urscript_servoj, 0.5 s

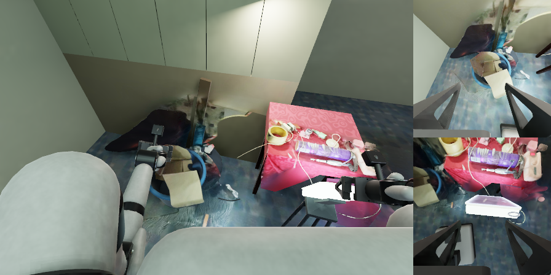R joints 38 33 45 -142 35 76 -13, 360 -404 169, 53 -6 -84, -12 -99 0, 89. L joints 6 15 0 -98 0 40 -1, 589 280 93, 74 12 -66, -3 -98 -21, 89. Torso joints 669. Base. Camera 64 61 712, 69 0 -72, 0 -100 0
servoj([0.6579, 0.5819, 0.7915, -2.4731, 0.6088, 1.3193, -0.2340]) # right
rq_move(2) # right
servoj([0.1047, 0.2652, -0.0025, -1.7094, -0.0032, 0.6989, -0.0175]) # left
rq_move(3) # left
set_torso([0.669])
set_base([0.000, 0.000, 0.0000])

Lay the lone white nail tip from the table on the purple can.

set_base([0.024, 0.007, 0.0135])
